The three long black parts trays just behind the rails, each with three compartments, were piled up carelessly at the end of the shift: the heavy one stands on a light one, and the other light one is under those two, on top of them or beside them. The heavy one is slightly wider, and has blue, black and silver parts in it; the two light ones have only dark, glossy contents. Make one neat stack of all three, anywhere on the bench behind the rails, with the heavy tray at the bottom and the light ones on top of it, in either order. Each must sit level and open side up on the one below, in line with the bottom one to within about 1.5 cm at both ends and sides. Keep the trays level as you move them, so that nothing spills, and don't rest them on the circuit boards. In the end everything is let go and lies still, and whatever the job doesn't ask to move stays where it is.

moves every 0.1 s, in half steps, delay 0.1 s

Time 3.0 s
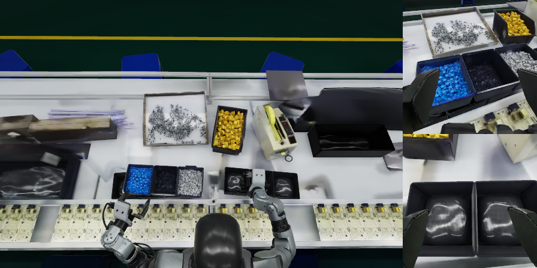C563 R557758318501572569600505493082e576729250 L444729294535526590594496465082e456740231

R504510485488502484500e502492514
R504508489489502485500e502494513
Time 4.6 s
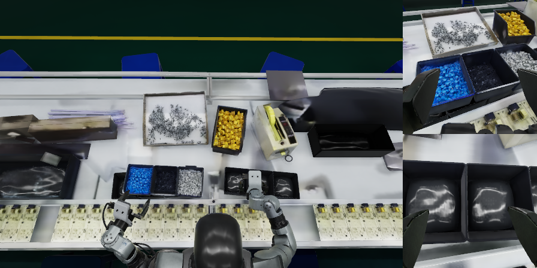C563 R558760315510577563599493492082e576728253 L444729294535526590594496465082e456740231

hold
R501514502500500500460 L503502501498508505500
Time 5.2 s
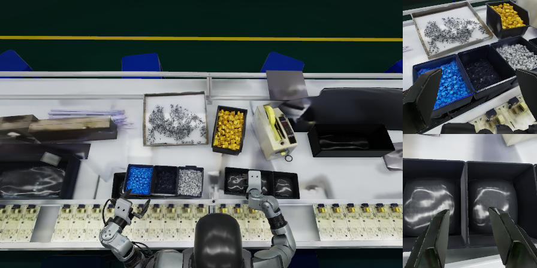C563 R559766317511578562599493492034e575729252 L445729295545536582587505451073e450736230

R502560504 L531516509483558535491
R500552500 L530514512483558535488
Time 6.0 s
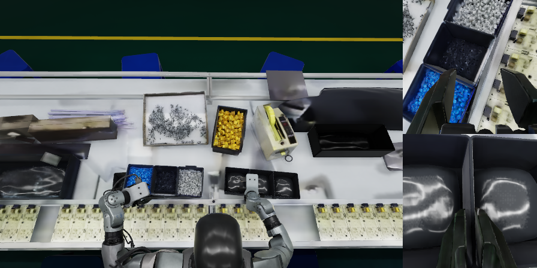C563 R559776316511578561599492492007e574730251 L454734298558575530527517405043e434714241

R500422513503494501495 L515520504482552535492e495432554
R498424514504494500495 L512536501484540527493
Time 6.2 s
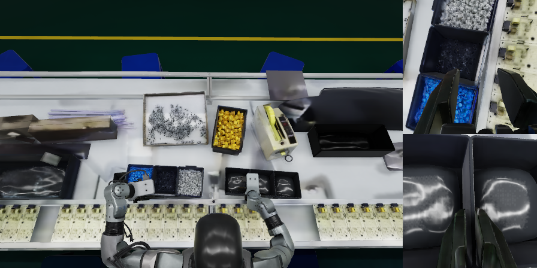C563 R559772317510578561599492494007e575730252 L455734299554581521513516402038e433710244

R495440509 L508552498486528518500
R498466505 L504562498491514509500
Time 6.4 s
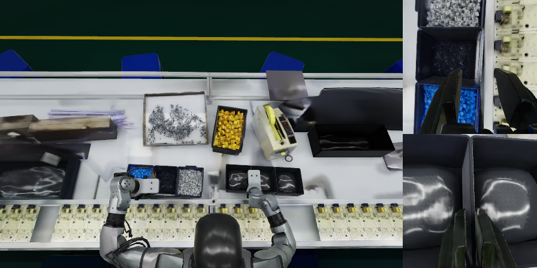C563 R559765318509578562600492496007e576728254 L457739299550586508497511401033e434707249

R501480506 L496558502496506506500e502502504
R503490505 L494534505e499494498
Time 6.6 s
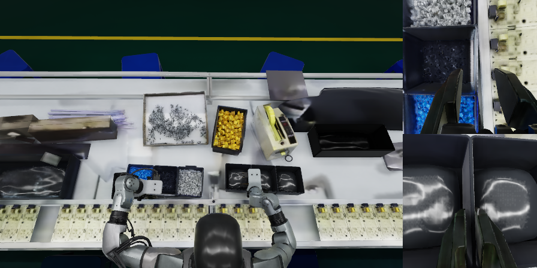C563 R559764318508578562600493496007e576727254 L457745299547588505494508400033e434708250

R503492505 L495510504
R503492505 L500494509
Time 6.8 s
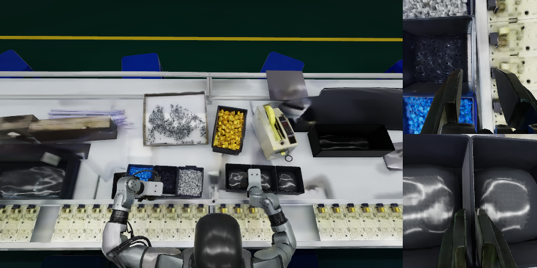C563 R559764318508578562600493496007e576727254 L457748298546589503494507400033e434708250

R503492505 L500490509506498499500
R503492505 L500490509506498499500
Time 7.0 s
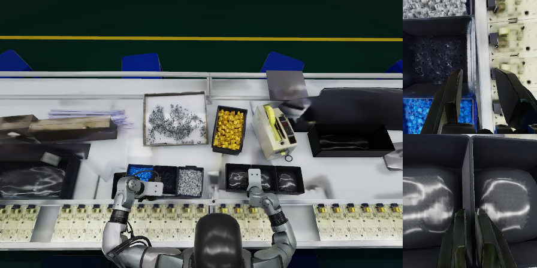C563 R559763318508578562600493496007e576727254 L457748298547588503494507400033e434708249

R502494504 L499490507
R501496502 L499488507
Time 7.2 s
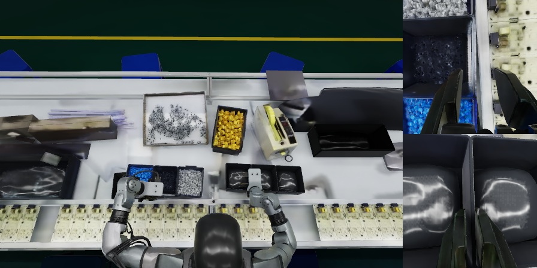C563 R559763318509578562600492496007e576727254 L457748298547588504494508400033e434708249

L498492505
L499496503
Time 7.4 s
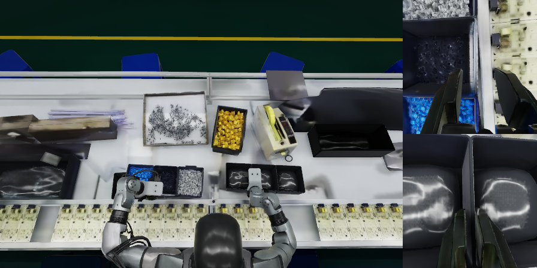C563 R559762319509577563600492496007e576727254 L457747299547588505494509401033e434707249

hold
hold
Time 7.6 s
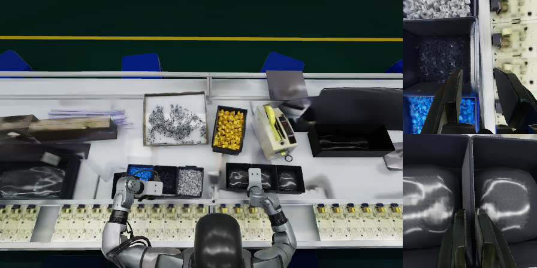C563 R559762319509577563600492496007e576727254 L457747299547588506495509401033e434707249

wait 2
R514498502 L504518500
R529496501 L510534502500498500500
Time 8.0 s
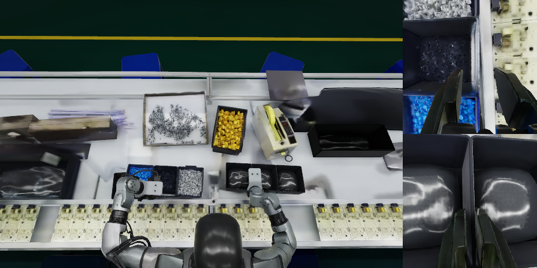C563 R559762319509577563600492496007e576727254 L457747299547588506495510401033e434707249

R560494500 L510554502
R581494499498498501495 L509566500498498501500
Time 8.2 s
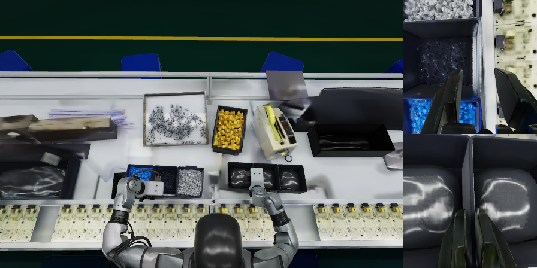C563 R563761319508577563600493496007e579725253 L459750300548587507496510401033e434710249

R607488502 L503568501e505518506
R617484504 L498566501e506514508
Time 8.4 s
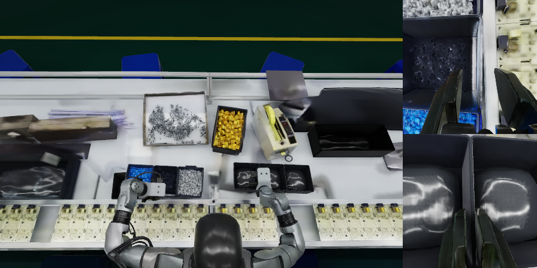C563 R570761319508578563600492497007e582722252 L459755300548587507496510401033e435711250

R626484504 L497558499
R629484505 L500552500
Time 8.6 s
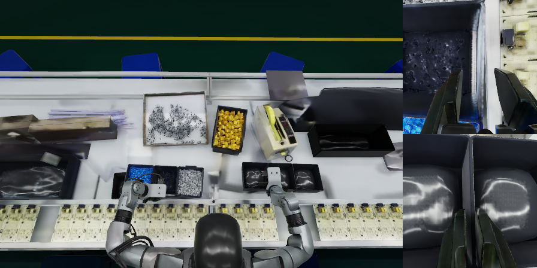C563 R583759319507578562600493498007e587716250 L459761300548587508497510401033e436713251

R629484505501500502495 L500534500497500504467
R631486501 L499518498499500503467
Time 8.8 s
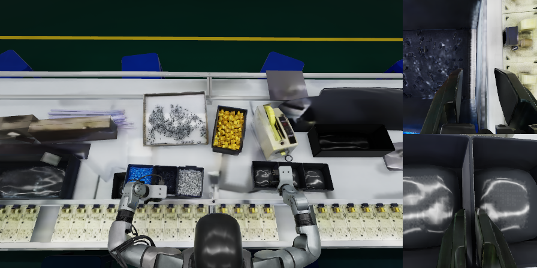C563 R591757320507578563600494497007e589712250 L459764300548587507497510401025e436714251

R626488499 L499500498499500503482
R621488498 L501490497
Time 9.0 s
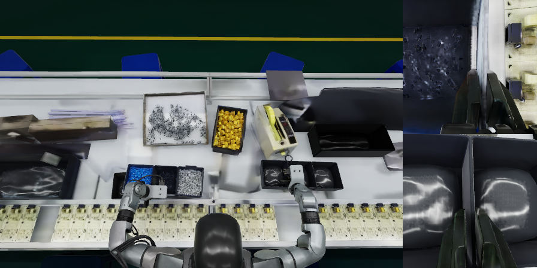C563 R601756321505577563600495498007e590709251 L459765301547588508497511401004e436714251

R598494491 L501478497500500500500
R580498486496502495495 L500466500
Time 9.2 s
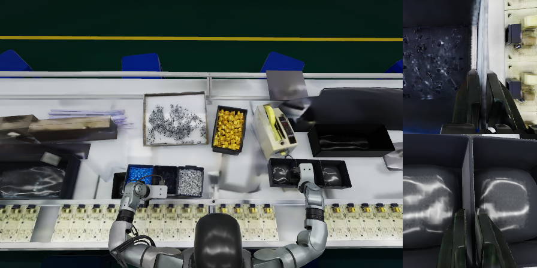C563 R610754322504577564600496498007e590706254 L459764300547588508497510401003e436714251

R548506484494502496495 L499460503504502500497
R527506487496502495495 L504458509509504500497
